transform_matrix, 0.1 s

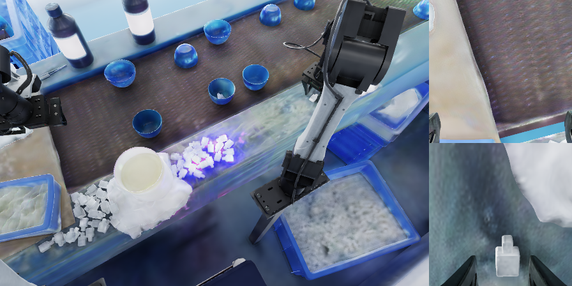R 208 -558 18, 0 0 -100, -97 -25 0, 40. L 413 183 139, 23 -7 -97, -29 -96 0, 97. Camera -121 -4 712, 42 -24 -87, -50 -87 0
right matrix: 0.252 -0.968 0.002 0.208 -0.968 -0.252 0.001 -0.558 0.000 -0.002 -1.000 0.018; gripper: 0.040
left matrix: 0.928 -0.291 0.234 0.413 -0.283 -0.957 -0.071 0.183 0.244 -0.001 -0.970 0.139; gripper: 0.097

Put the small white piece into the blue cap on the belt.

right matrix: 0.266 -0.964 -0.006 0.205 -0.964 -0.266 0.009 -0.557 -0.010 0.003 -1.000 0.014; gripper: 0.039
left matrix: 0.927 -0.291 0.235 0.413 -0.283 -0.957 -0.071 0.183 0.245 0.000 -0.969 0.139; gripper: 0.098
